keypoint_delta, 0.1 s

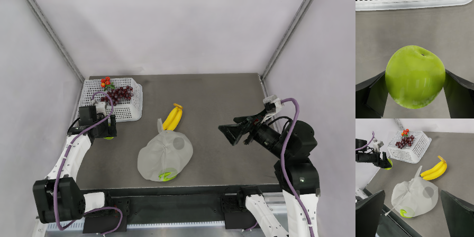R 177 560 300, -65 14 75, 72 43 55, 87. L -337 849 407, -1 81 59, 100 -1 4, 76. Camera 969, 1 87 49, 100 -1 0

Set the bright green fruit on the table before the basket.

R500500500500500500500500500 L492514500443502502524499495
